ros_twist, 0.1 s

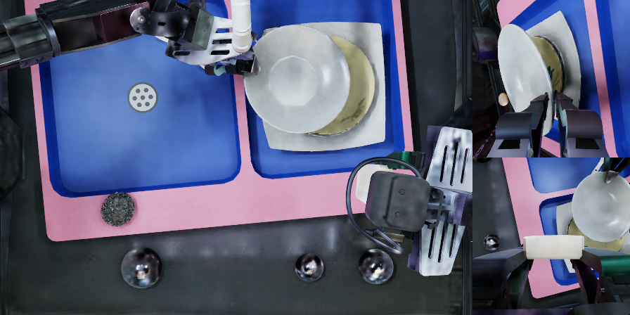R -39 -174 291, 12 43 -89, 99 -14 7, 35. L 127 -30 138, -17 -68 -72, 13 71 -70, 4. Camera -2 0 859, -1 -1 -100, 0 -100 1

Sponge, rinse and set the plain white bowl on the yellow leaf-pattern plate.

right_twist: {linear: {x: -0.015, y: -0.023, z: -0.083}, angular: {x: -0.56, y: 0.02, z: 0.13}}
right_gripper: {position: 0.000}
left_twist: {linear: {x: -0.002, y: -0.122, z: -0.061}, angular: {x: 0.00, y: 0.00, z: 0.00}}
left_gripper: {position: 0.000}
